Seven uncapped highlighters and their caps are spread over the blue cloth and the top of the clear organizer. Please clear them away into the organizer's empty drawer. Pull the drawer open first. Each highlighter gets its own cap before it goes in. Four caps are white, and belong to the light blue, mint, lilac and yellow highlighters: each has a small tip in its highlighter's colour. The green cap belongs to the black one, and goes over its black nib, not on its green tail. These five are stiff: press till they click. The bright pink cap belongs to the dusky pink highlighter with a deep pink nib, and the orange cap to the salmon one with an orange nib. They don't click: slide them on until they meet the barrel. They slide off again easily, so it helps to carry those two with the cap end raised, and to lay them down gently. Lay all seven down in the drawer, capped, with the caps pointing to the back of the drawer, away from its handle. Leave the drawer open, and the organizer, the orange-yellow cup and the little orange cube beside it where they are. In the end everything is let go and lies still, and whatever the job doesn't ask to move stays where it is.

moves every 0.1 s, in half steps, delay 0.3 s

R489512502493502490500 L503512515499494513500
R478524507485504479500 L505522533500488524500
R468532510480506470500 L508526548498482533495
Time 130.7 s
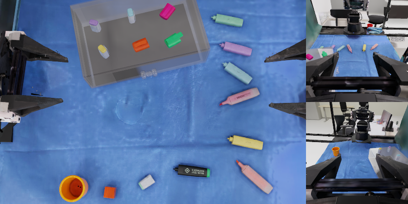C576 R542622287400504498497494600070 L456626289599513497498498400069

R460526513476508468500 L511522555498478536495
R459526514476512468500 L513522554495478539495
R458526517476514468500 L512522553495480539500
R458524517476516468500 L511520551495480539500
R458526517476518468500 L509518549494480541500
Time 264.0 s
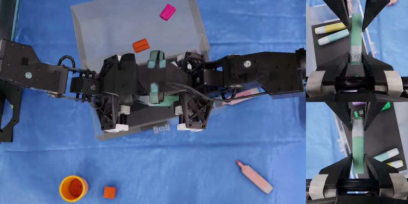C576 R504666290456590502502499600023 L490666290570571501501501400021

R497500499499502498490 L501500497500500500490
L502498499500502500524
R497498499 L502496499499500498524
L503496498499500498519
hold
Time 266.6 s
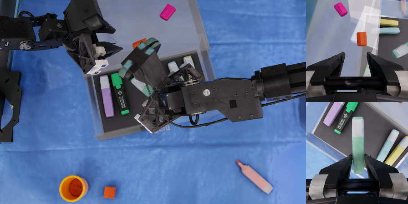C576 R495669292473593526571501570023 L472662327567569528538500408043

R499540506494542495490 L493512497
R503544505491542494490 L493512497
R504546509494542495490 L493512497
R502550518495542493490 L496508498
R499544534502530496490 L497506499
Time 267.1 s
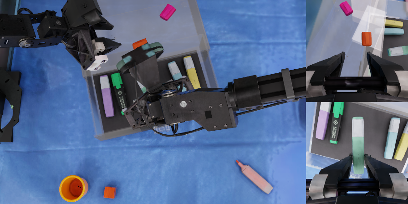C576 R493678292485594530590501543023 L472663327566570528539500408043

R496530547507518500490 L499502498
R494520552511510502490
R496512544511508502490
R498512533508504502490
R499510527508502502490
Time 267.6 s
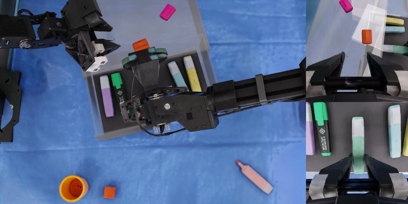C576 R492687296492594532597499525023 L471664327565570528539500408043

R501512523507502500490
R504512524507502500490
R506514523506502498490
R507514524508502497490
R509514523508502497490
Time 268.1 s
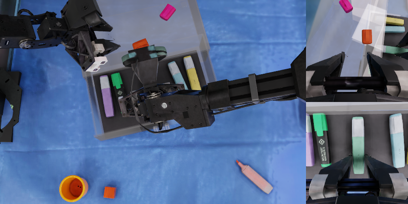C576 R491690299491593536597500523023 L471664327565570528539500408043

R509506520506502498490
R508502516
R510500515503502498514
R512502514502502496511
R512500514502502496509
